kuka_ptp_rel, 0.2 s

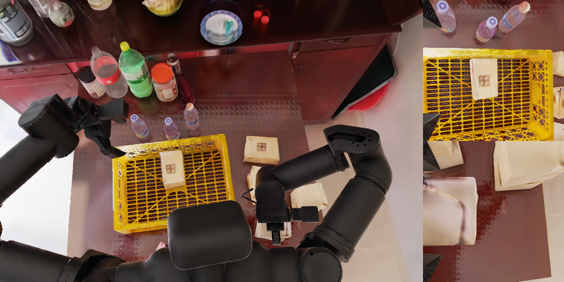R joints 83 -136 -53 -141 63 -69 52, 149 -239 128, -2 -17 -99, -100 10 1, 102. L joints 60 113 67 -114 39 39 -67, 433 238 332, 0 -34 -94, -100 0 0, 103. Camera 17 -20 1313, 37 -2 -93, -9 -100 -2

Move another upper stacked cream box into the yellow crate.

R: PTP_REL {A1 -0.15, A2 -0.77, A3 1.13, A4 0.36, A5 1.14, A6 0.99, A7 -0.65}
R: GRIP(102.7)
L: GRIP(102.6)
